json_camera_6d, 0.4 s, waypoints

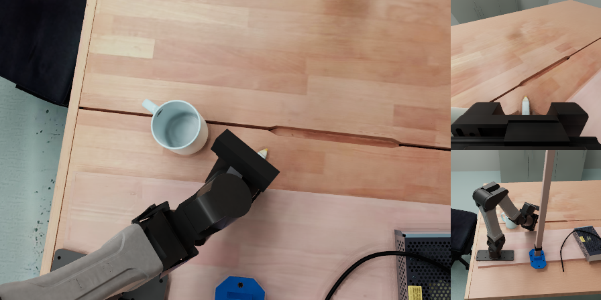R 42 32 730, 55 -52 65, 76 63 -15, 31. Camera 744, -10 -11 -99
{"arm": {"position": [0.042, 0.032, 0.730], "rotation": [0.336, -0.578, -0.744, 0.763, 0.630, -0.146], "gripper": 0.031}}

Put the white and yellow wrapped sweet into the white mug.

{"arm": {"position": [0.042, 0.032, 0.730], "rotation": [0.338, -0.576, -0.744, 0.761, 0.633, -0.144], "gripper": 0.004}}
